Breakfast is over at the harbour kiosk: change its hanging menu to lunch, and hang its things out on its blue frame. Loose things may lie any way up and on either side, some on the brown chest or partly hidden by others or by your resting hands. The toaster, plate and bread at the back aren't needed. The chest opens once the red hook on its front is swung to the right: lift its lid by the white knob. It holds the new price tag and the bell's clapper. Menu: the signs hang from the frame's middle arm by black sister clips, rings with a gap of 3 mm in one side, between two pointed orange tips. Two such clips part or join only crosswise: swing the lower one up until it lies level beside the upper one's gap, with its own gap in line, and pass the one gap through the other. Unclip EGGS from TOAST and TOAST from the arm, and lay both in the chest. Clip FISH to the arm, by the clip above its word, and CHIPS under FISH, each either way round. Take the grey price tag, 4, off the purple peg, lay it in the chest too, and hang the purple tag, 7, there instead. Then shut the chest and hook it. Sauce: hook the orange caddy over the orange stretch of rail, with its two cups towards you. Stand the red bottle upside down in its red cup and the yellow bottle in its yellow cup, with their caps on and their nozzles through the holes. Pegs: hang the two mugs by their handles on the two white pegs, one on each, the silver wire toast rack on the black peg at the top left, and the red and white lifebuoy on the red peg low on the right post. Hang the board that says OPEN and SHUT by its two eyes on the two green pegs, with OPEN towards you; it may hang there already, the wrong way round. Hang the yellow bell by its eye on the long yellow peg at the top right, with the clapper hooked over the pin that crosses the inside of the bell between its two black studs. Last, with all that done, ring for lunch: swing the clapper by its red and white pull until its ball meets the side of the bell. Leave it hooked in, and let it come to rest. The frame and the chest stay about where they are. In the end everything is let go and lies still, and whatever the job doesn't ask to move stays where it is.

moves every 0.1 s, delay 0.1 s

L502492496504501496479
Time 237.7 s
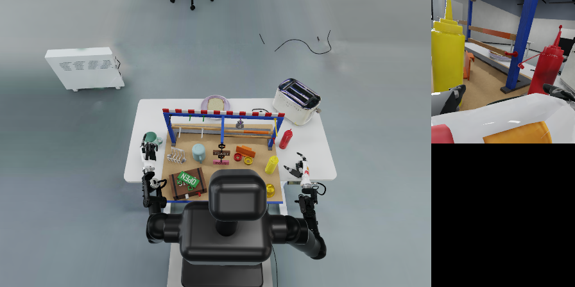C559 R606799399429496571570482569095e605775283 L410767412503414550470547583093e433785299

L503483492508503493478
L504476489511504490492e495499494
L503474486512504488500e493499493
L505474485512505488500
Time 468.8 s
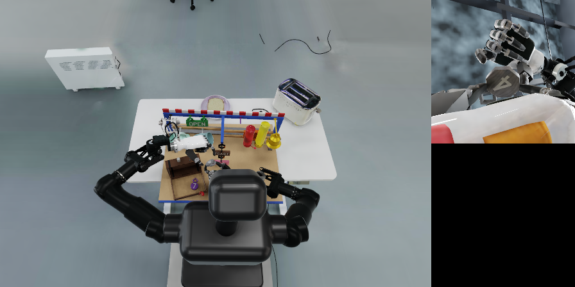C559 R494746368452427548414549487040e602759331 L491743371560550437576490564061e396717328

L503505496
L504505496499501500500e500508501
L504505495e500509502
L504503496
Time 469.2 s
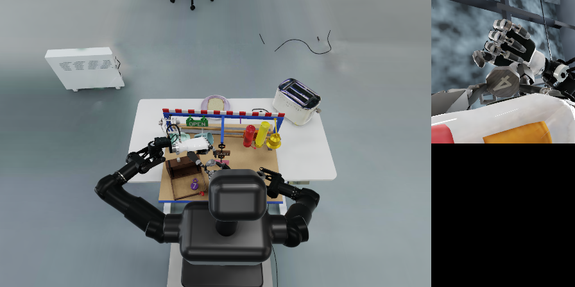C559 R494746368452427548414549487040e602759331 L492745369559549436576490564061e396719329

L502502498
hold
hold
hold
L500500500500500500460
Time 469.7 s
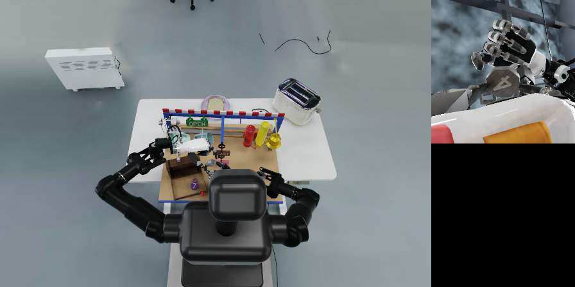C559 R494746368452427548414549487040e602759331 L493745369559549436577491564061e396720329

L500500500500500500460
L500500500500500500462
L500500500500500500466
L500500500500500500466
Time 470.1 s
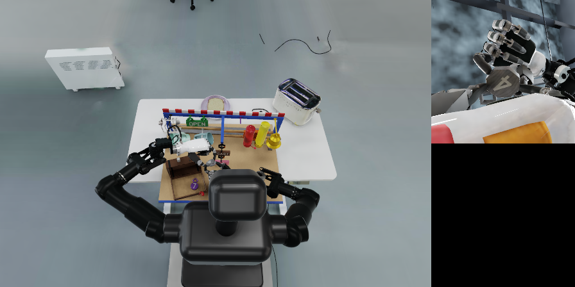C559 R494746368452427548414549487040e602759331 L493745369559549436577491564040e396720329

L500500500500500500466
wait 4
R500500500500500500530
R500500500500500500530
R500500500500500500519
R500500500500500500506
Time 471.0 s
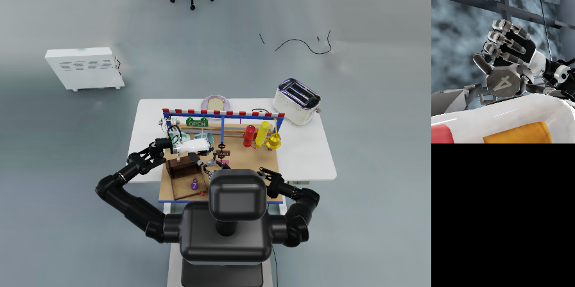C559 R494747368452427548414549487057e602759331 L493745369559549436577491564040e396720329

hold
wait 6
R503505496
R506509493
R506511492
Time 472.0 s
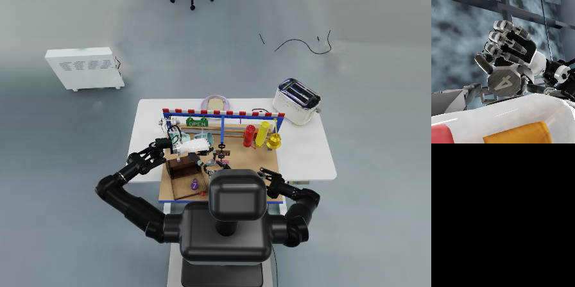C559 R496748367452427548414549488058e603760330 L493745369559549436577491564040e396720329

R505508493
R503505495e504493503
R502505495e503492505
R502505495
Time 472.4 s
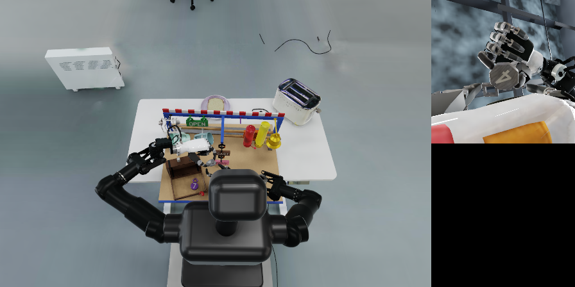C559 R497751366452427548413549488058e604759329 L493745369559549436577491564040e396720329

R503505495
R504505495
R503505495
R501503496e501495504
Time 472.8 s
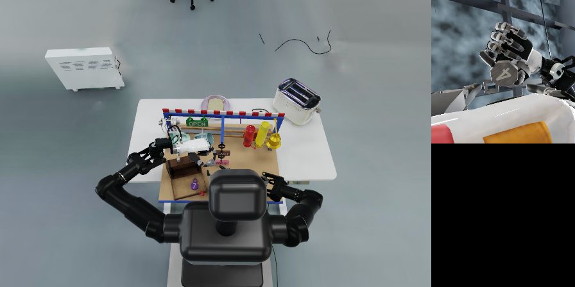C559 R499752364452427548414549488058e605758329 L493745369559549436577491564040e396720329

R500501498e500494505
hold
hold
hold
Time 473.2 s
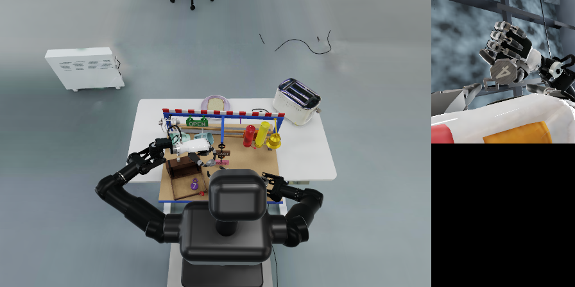C559 R499753364452427548414549488058e607756329 L493745369559549436577491564040e396719328

hold
R513499503501504499500 L497486497501499504490
R527498506503508497500 L494471495501498508490
R522499504502506498500 L496474496502499505490
R523498504502507498500 L491480494504499506490
R530497505503509498500 L485479490504498510490
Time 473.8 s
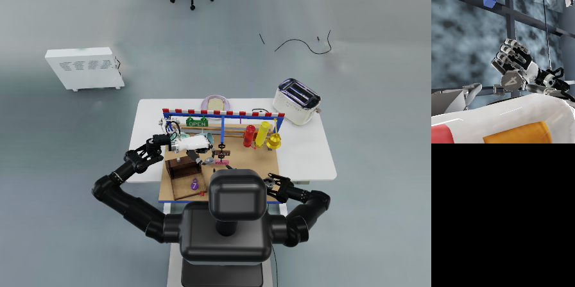C559 R509752366454427550415552498058e613753325 L490737367556555438576497565040e395714325

R535498507504511497500 L484473489506497511490
R521500504502507498500 L491483493504498507490
R521499503502506498500 L488495493504499507490
R529497505503509498500 L480502491505499510490
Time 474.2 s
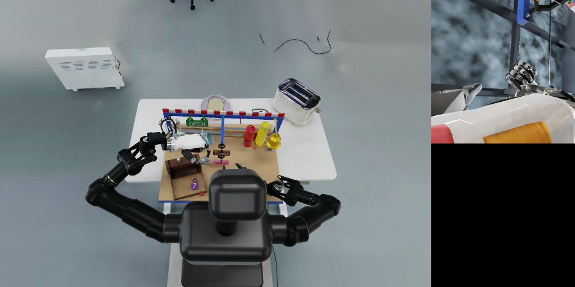C559 R520751369458426552417554511059e619748319 L485730363549566443574503568040e393709319

R534498508503511497500 L476500490507498511490
R520499503502506498500 L486499493504498506490
R521499503502506498500 L486509495504498506490
R529498505503509498500 L479520494505498509490
